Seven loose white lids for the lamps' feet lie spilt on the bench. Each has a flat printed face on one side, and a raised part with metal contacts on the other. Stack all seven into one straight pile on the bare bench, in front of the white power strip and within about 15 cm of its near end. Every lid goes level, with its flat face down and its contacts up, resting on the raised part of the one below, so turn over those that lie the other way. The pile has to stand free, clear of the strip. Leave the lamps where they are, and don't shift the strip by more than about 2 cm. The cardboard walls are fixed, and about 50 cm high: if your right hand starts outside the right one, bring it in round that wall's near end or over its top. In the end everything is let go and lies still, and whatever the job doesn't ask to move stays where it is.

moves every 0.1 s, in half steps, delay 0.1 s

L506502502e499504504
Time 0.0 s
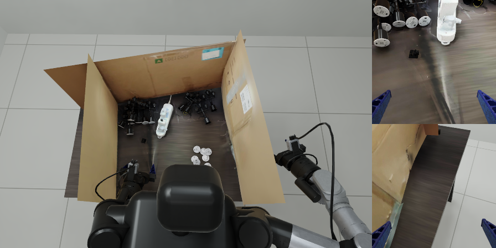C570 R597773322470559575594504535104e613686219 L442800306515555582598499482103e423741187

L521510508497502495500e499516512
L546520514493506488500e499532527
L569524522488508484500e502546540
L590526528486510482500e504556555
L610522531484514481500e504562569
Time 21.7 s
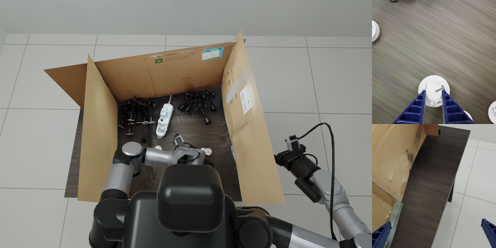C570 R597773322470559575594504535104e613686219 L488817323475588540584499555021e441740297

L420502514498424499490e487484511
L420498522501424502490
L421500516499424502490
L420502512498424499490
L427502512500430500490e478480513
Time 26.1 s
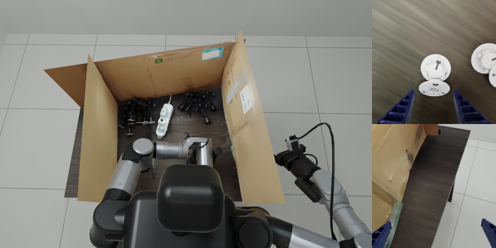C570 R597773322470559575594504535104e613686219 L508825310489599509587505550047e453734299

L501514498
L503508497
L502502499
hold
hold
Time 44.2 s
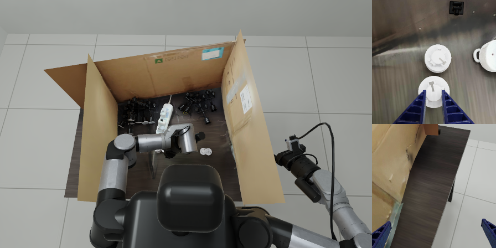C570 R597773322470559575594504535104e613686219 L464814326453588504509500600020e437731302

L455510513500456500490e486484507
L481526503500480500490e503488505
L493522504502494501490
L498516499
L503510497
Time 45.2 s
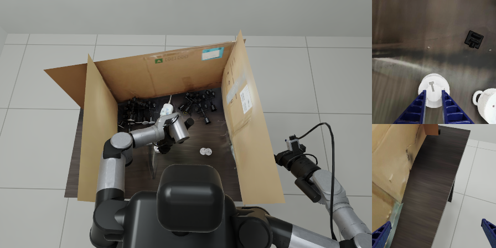C570 R597773322470559575594504535104e613686219 L456818329454588491481500598020e435728303

L502500501500500500523
L502500501500500500523
L506480500498502499516
L511460497
L559476497500514484500e501470513
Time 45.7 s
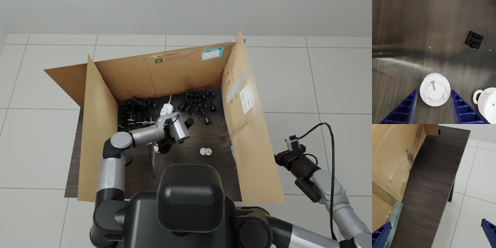C570 R597773322470559575594504535104e613686219 L456815328454588491481501598042e435728304

L605502493498524468500e513482507
L623512489497530464500
L630516487496530462500
L632516485496530462500
L630516485496528462500
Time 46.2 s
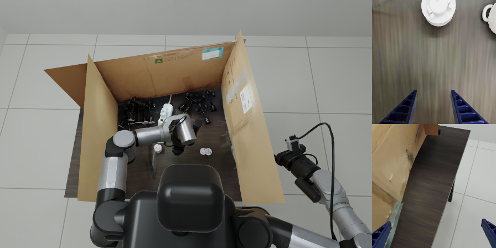C570 R597773322470559575594504535104e613686219 L484816327480598496505505600042e439726304

L630516485496528462500
L630518485495526464500
L620516486497524466500
L607514487496522468500
L567518491497514481500
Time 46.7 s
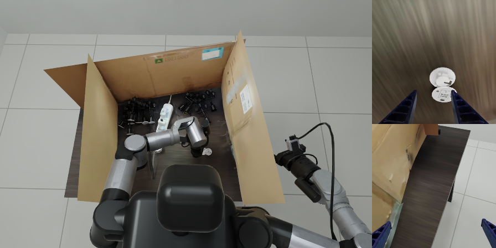C570 R597773322470559575594504535104e613686219 L517820323513599494532501595042e449731301

L535522495498506491500
L511514499
L505504497
hold
L503498497
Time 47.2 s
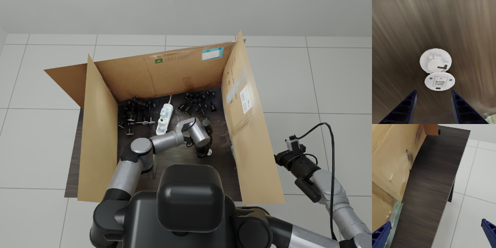C570 R597773322470559575594504535104e613686219 L523823323519598493536500593042e454733299

L503498495
L503500497
hold
hold
L503500497
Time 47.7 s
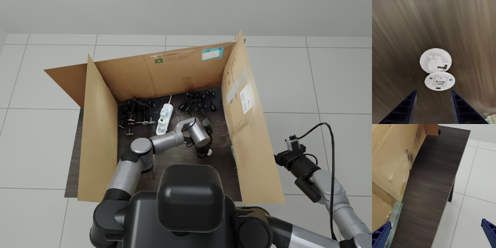C570 R597773322470559575594504535104e613686219 L523823323519598493536500593042e453733299

L503500497
L503502497500488500500
L502504499500476500500
L498514501500486500500
L498522501
L499520504
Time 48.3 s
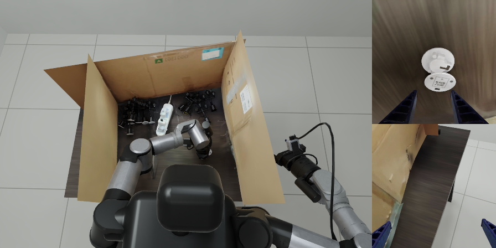C570 R597773322470559575594504535104e613686219 L524825323520598494526500596042e453734298

L501514504
L499510504
L499506498
L499502496
hold
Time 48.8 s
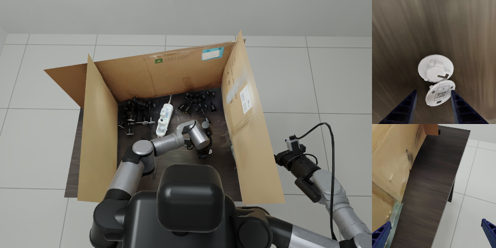C570 R597773322470559575594504535104e613686219 L524827323520598494526500596042e455735297

L498502501
L495502503
L495502503
L498502501
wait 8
L500500500500500500460
L500498500500500500460
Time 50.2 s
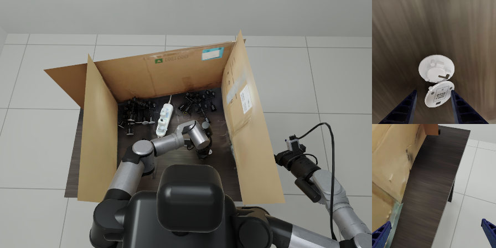C570 R597773322470559575594504535104e613686219 L524828323520598494526500596035e454736297

L500498500500500500473
L498498499500500500481
L498496501500498500481
L496494501500498500482
L496490501499500502483
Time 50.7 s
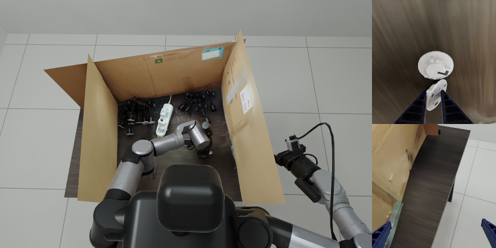C570 R597773322470559575594504535104e613686219 L525827323521598495526500597018e454735298

L496488501499500502484e497484510
L496470499499502502486
L491452502501504502489
L464462495499532512492
L437482489497560520492
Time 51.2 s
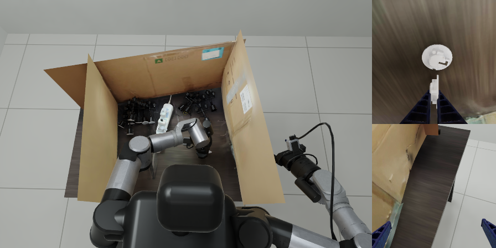C570 R597773322470559575594504535104e613686219 L522820322517598493532501595009e452731301

L423496492497566526492
L424500490499568527492
L424500490499568527492
L420500489497568528492
L422500490497570528492
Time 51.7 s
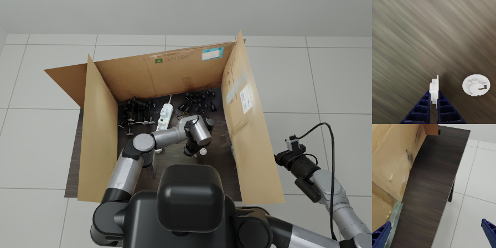C570 R597773322470559575594504535104e613686219 L502819319487599489580517557009e455726302

L424500490499570527492
L424500488499570527492
L420500489497570526492
L422498492497570526492
L422498490499568527492
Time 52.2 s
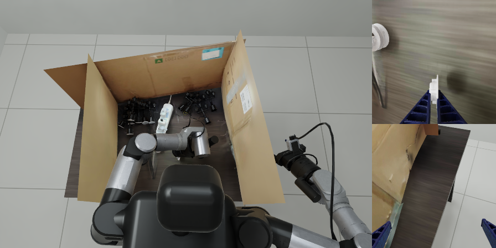C570 R597773322470559575594504535104e613686219 L482820317461592505592539497009e454725303

L444510492499548520492
L464522495499530512492
L484524498499514504492
L495522495
L501512498e498520491
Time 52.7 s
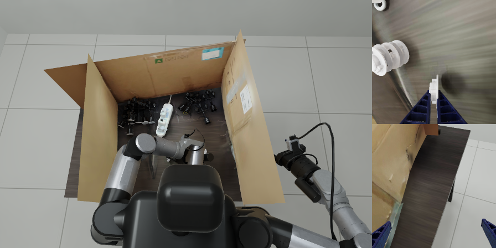C570 R597773322470559575594504535104e613686219 L471824315454587518581550469009e452726303

L501504498e498516493
L501502496
hold
hold
L503500497500500500532
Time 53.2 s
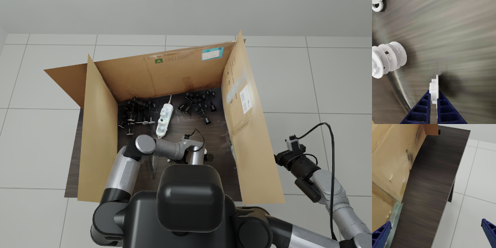C570 R597773322470559575594504535104e613686219 L471825316453586519581550469009e452728302

L503498497500500500532
L507492496500500500523
L509488496500500500505
L513486497509480496500
L511486499520460493500
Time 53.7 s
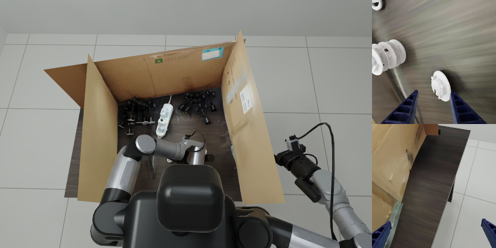C570 R597773322470559575594504535104e613686219 L472823315453586518582550472039e452728302

L504494499532440488500
L500504500541424484500
L495506503544418483500
L496506501544418483500
L494506500544418483500
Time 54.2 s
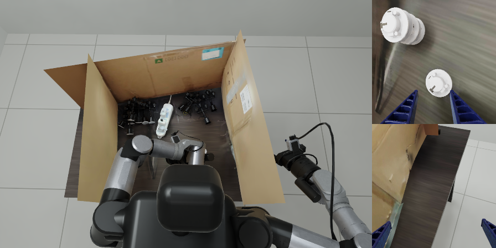C570 R597773322470559575594504535104e613686219 L473823315453586518583536544039e449730302

L496508501544418483500
L496506501540426484500
L496506499533434486500
L498502499517466492500e498496501
L498500499504492499500e503488505
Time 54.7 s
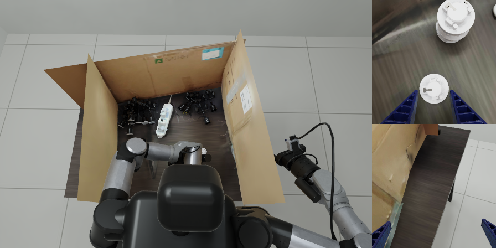C570 R597773322470559575594504535104e613686219 L472825315454587517537501593039e445735300

L497496505
hold
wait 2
L502506501
L502514501
L502514499
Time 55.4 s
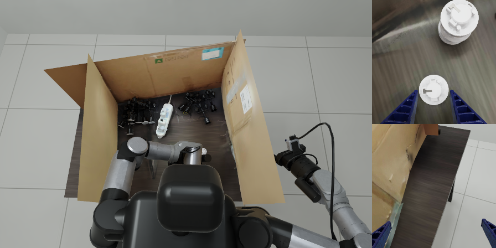C570 R597773322470559575594504535104e613686219 L472826315453586518536500593039e445734300

L500512500
L500506500e505492503
Le505490505
hold
hold
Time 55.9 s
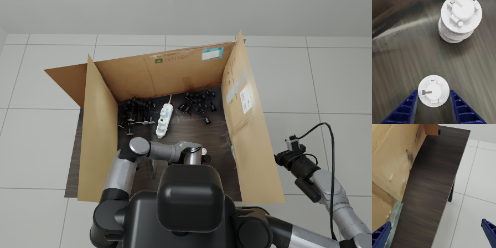C570 R597773322470559575594504535104e613686219 L472828316453586518535500594039e447733300

hold
L502500499500502500470
L502500499500502500470
L502500501500500500482
L500500500500500500490
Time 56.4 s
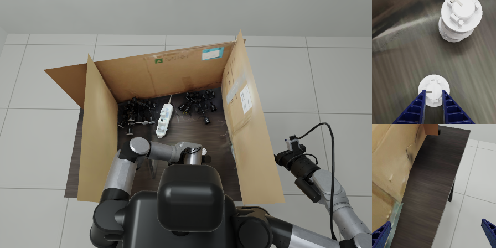C570 R597773322470559575594504535104e613686219 L472828315453586518536500593021e447733300

L500500500500500500490
L500500500500500500490
L499482502
L499464502
L496430507501498498490
